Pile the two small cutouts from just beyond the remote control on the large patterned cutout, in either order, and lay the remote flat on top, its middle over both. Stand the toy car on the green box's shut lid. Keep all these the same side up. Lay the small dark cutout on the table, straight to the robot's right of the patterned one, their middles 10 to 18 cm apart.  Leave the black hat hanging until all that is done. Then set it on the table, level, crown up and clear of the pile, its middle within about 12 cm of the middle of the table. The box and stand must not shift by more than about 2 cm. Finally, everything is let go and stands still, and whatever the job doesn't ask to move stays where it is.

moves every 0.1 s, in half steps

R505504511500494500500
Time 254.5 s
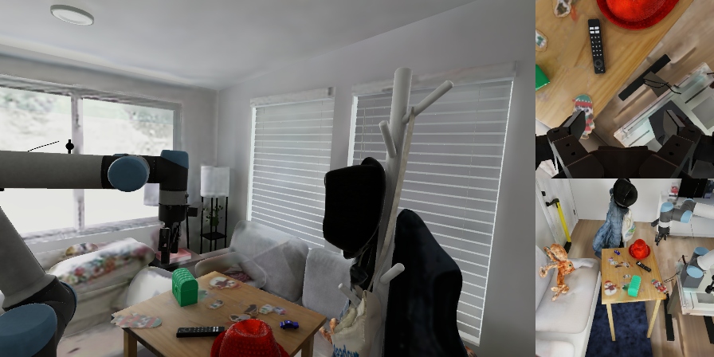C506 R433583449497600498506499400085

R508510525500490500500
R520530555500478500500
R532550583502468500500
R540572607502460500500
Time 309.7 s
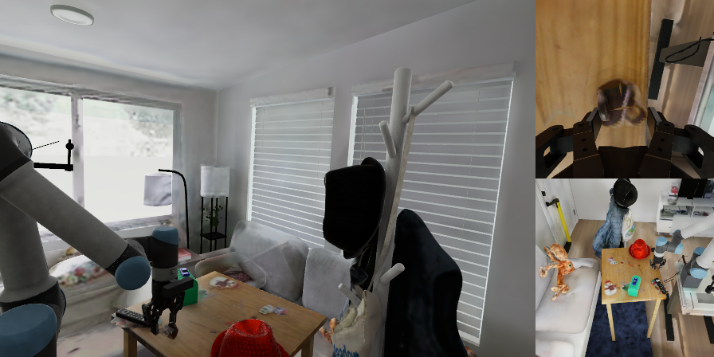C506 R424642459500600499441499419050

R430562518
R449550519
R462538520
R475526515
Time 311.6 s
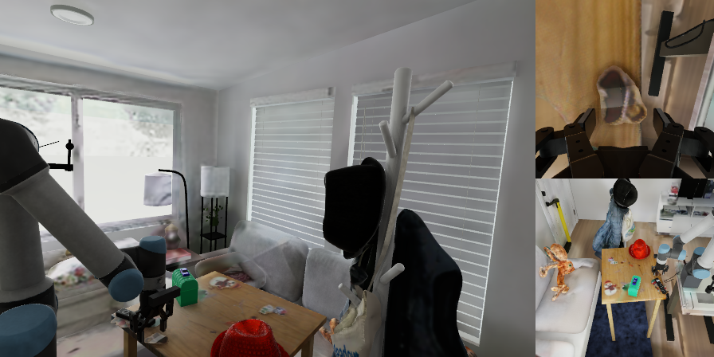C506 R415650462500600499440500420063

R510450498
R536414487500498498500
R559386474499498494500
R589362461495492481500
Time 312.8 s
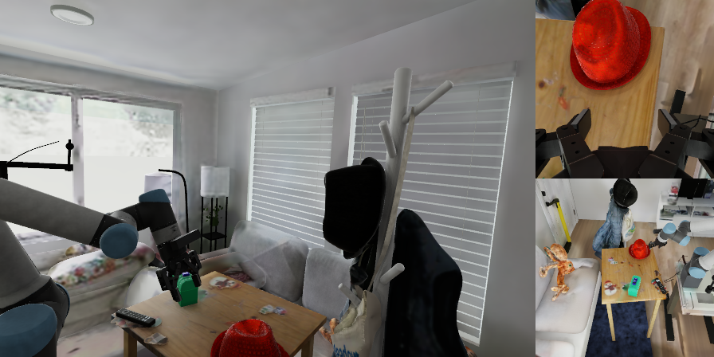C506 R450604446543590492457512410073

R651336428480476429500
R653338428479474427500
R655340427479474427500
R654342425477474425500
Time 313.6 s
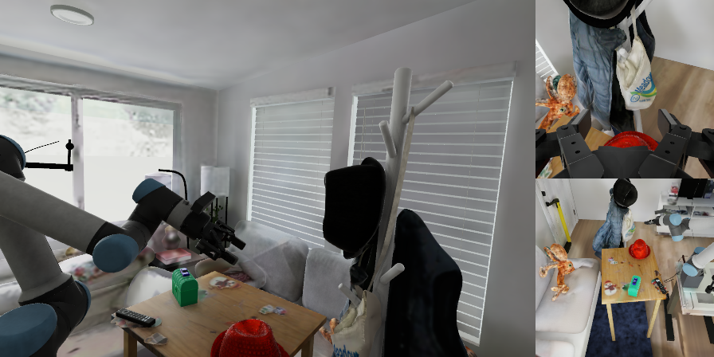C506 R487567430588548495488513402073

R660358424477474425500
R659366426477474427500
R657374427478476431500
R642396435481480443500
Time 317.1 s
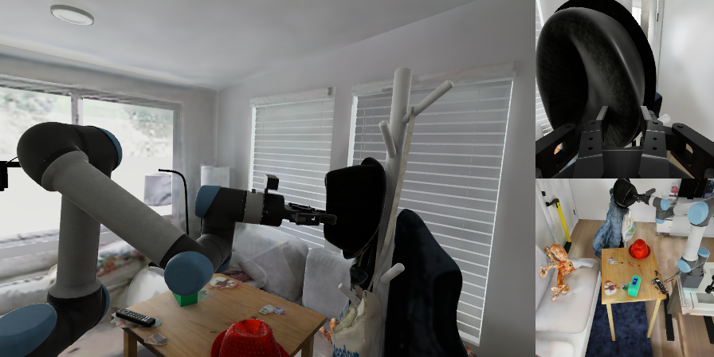C506 R539538418599510508509500400034

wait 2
R492490500
R486482502
R464474505
R446468506
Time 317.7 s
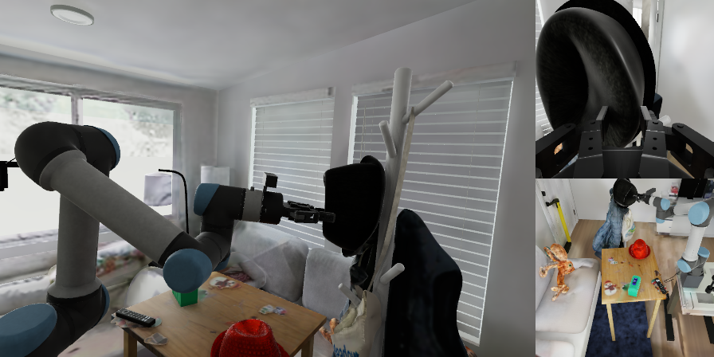C506 R537537418599510508509500400034

R412468512
R386468515
R364470518
R352472519
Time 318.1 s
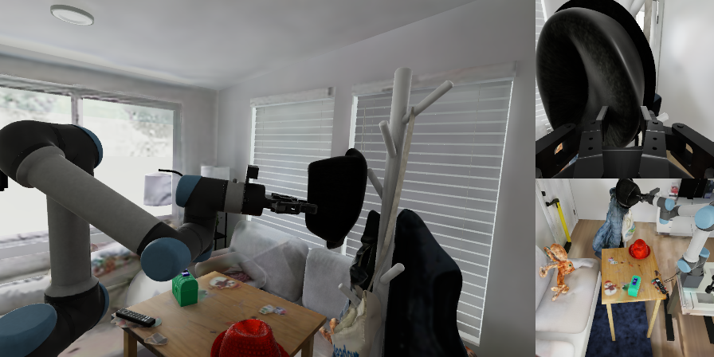C506 R525533420599510508509500400034

R358474518
R368478517
R394484515
R420488510
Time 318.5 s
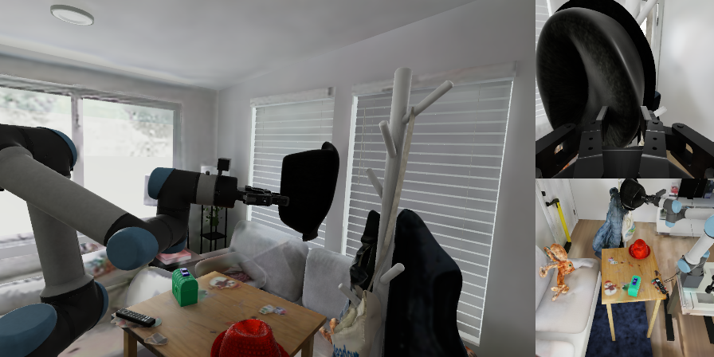C506 R510529422599510508509500400034

R446494508
R468498504
R482500503
R490502501
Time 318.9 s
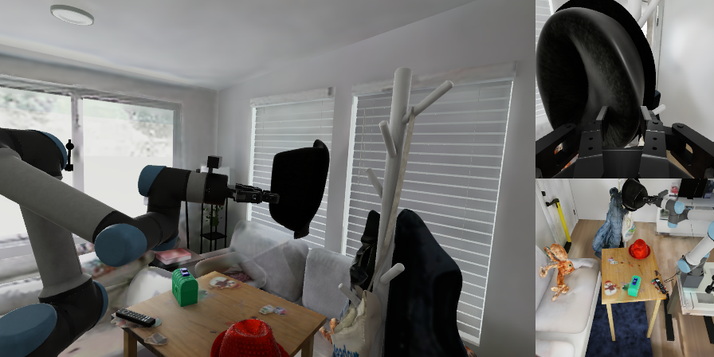C506 R505529423599510508509500400034

R494502500
R496502499
R496502499
hold
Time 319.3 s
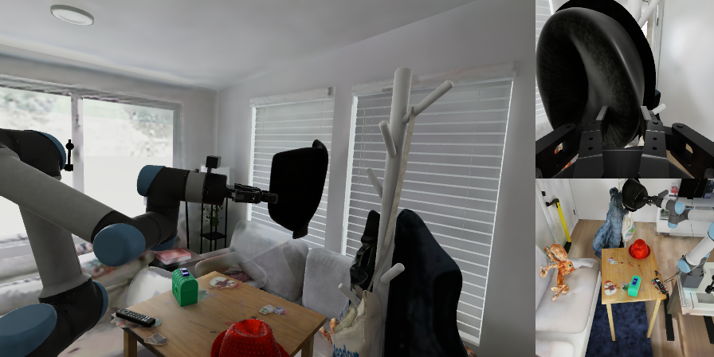C506 R504529423599510509509500400034

hold
hold
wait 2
R501502506498496507490
R499506511495490512490
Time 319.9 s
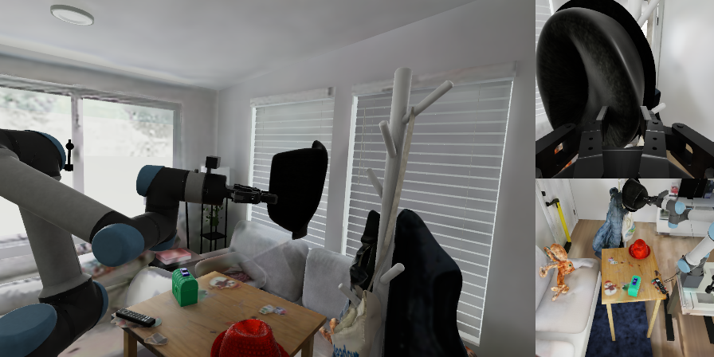C506 R504529423599511509509500400034

R493518531486478526490
R487528547479468538490
R482546565470456553490
R477562578465448565490
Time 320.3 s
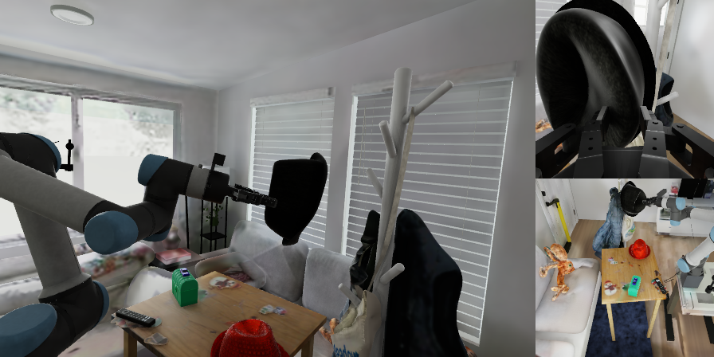C506 R503533428594527519521494402033

R471578588463442572490
R467590595460438576490
R462600601460436576490
R459606606460436578490
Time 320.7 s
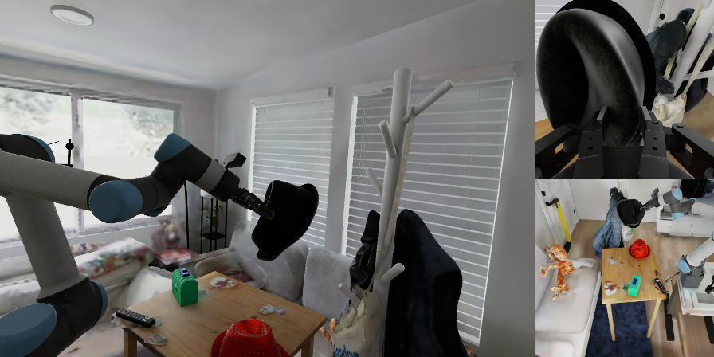C506 R500544438574558533547490412033

R458616610460434578490
R457624612458434579490
R456634617458434579490
R456642619458434579490
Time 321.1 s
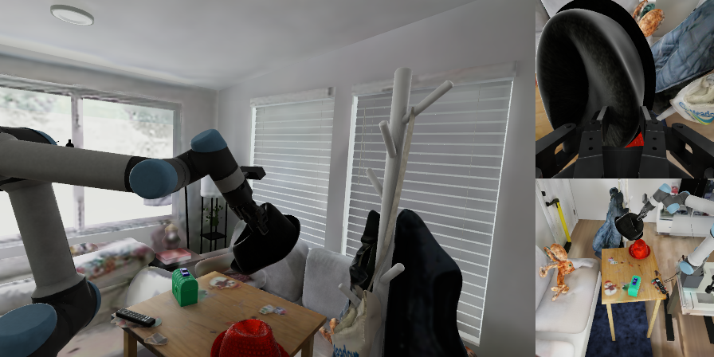C506 R496559451541584536571496429033

R455652623458436579490
R454660625458438577490
R455666629462444570490
R455672629466450562490
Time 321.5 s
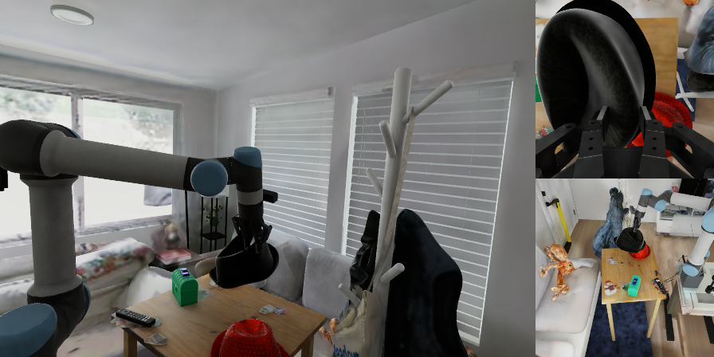C506 R490578466503596527585512449033

R457676631477462545490
R459680630483472531490
R463678623490482517490
R466676616494490510490
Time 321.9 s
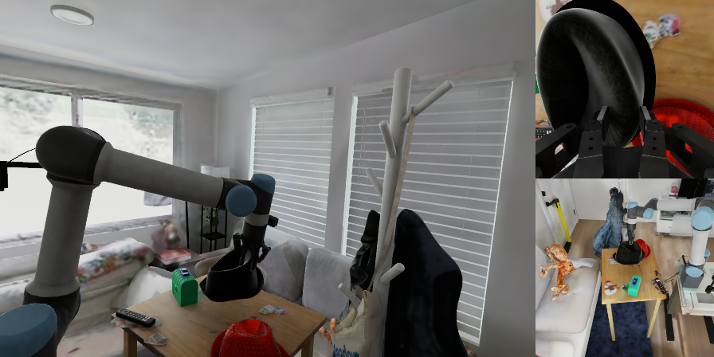C506 R486599481485597518589521459033

R472660592497494505490
R477646572
R483620548
R489600530
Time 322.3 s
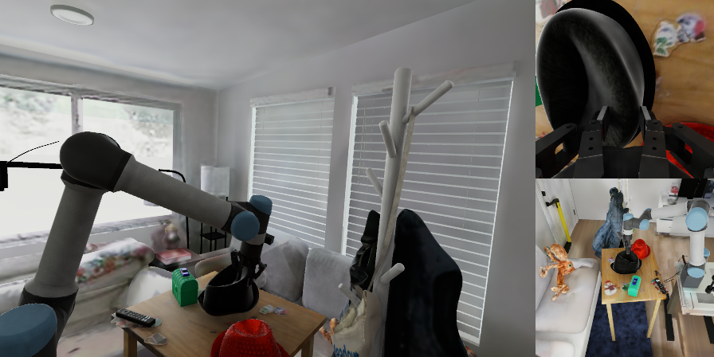C506 R483617490483597517589522460033

R494578516
R496562509
R498542507
R497528505
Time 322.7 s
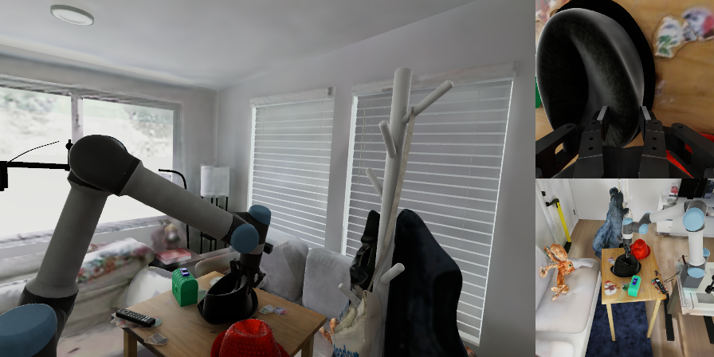C506 R483624491483597517589522460033

R497516505
R497510505
R497508505
R497506505
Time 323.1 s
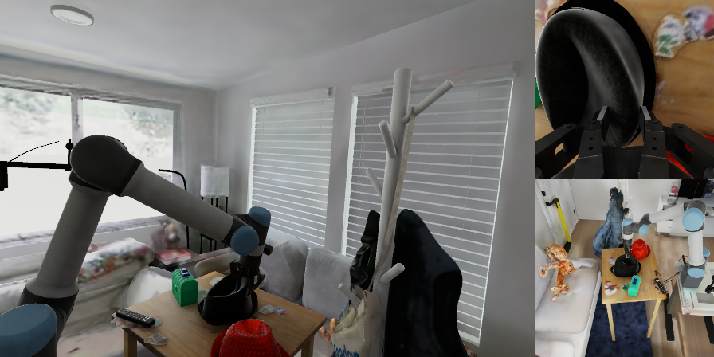C506 R483625491483597517589522460033

R497506505
R499504502
hold
hold
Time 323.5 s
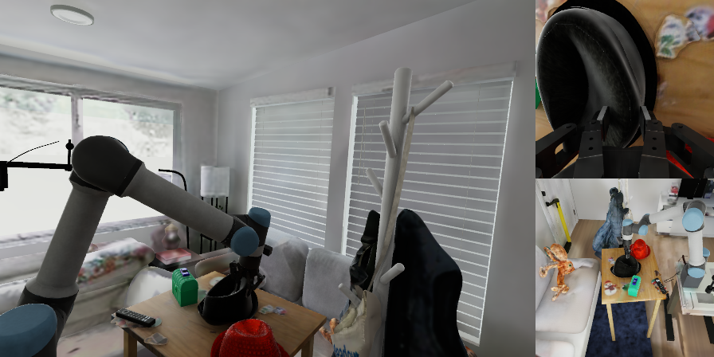C506 R482626492483597517589523460033

hold
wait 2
R500498500500500500540
R500498500500500500540
R500498500500500500540
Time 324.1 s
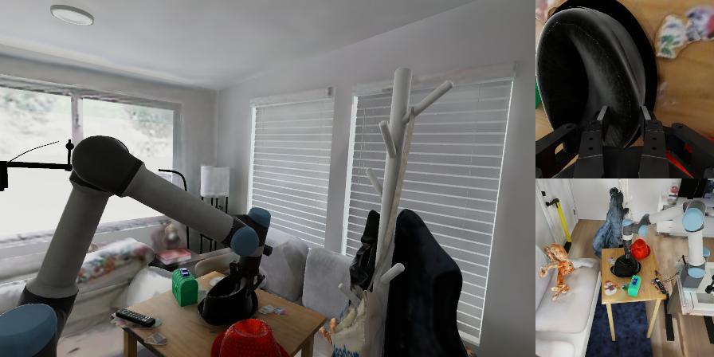C506 R482626492483597517589523460036

R500498500500500500540
R503486497500500500535
R505472495500500498519
R510442491
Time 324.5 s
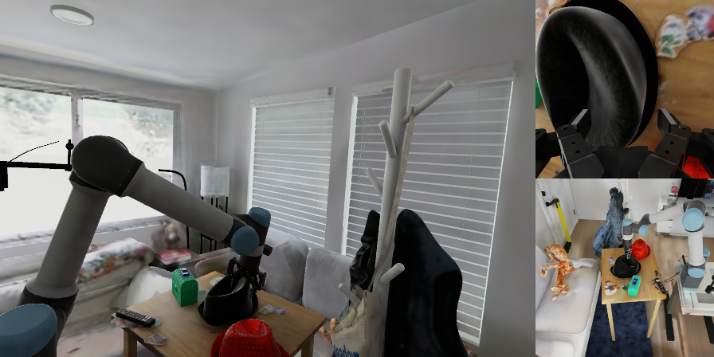C506 R482625492483597517589523460073

R515414486
R517384485
R517362485
R514360488
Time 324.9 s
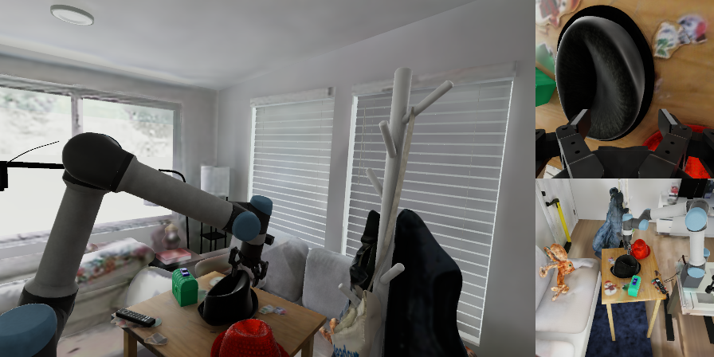C506 R484614491483597517589522460074

R512362491
R509388494
R507410494
R505440495
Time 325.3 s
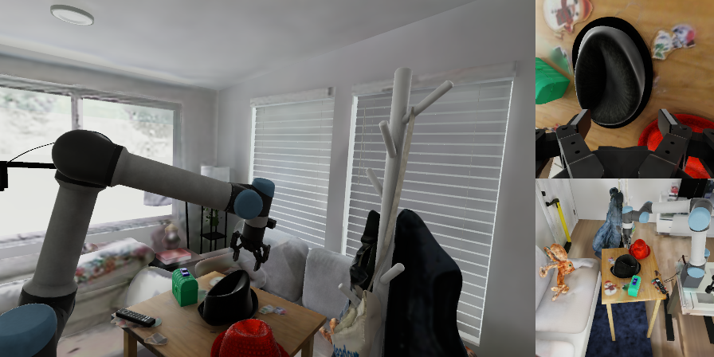C506 R484600490483597517589522461074

R505462497
R503476497
R503484497
R503490497
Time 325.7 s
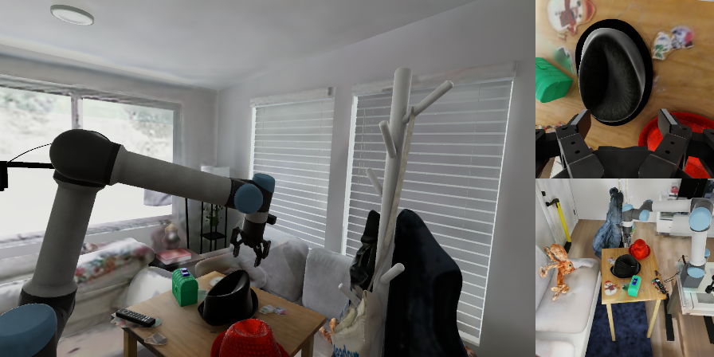C506 R485597490483597517589522461074

R503492497
R503492497
R504494499
R502496500
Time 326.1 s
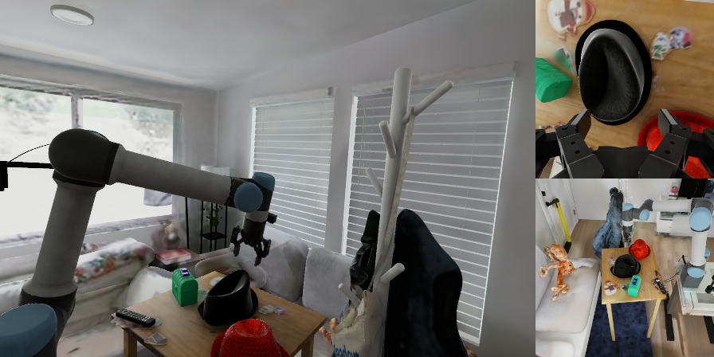C506 R485596490484597517589522460074

hold
hold
hold
hold
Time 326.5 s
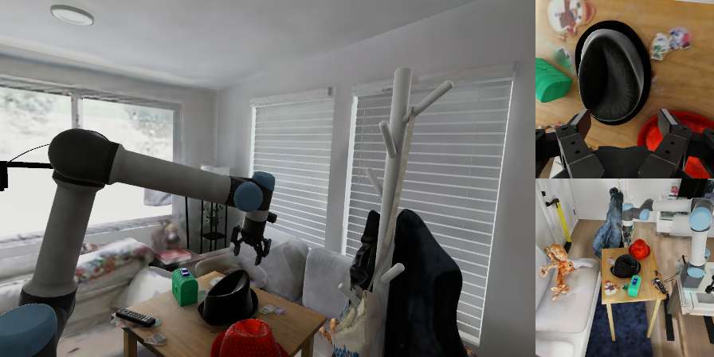C506 R485596489484597517589522460074

hold
hold
hold
hold
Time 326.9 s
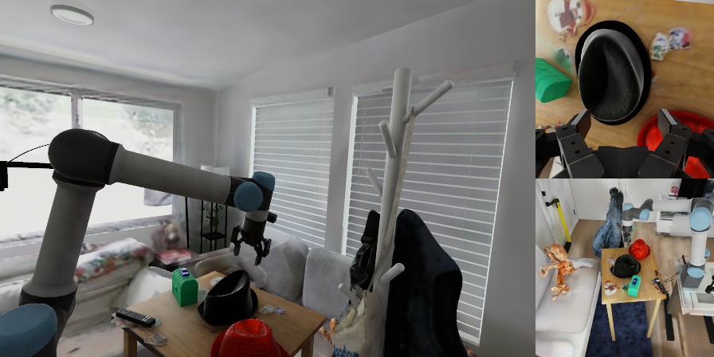C506 R485596489484597517589522460074

hold
hold
hold
hold
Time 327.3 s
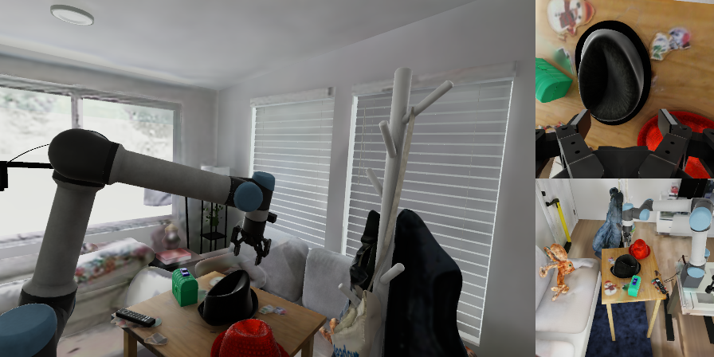C506 R485596489484597517589522460074

done
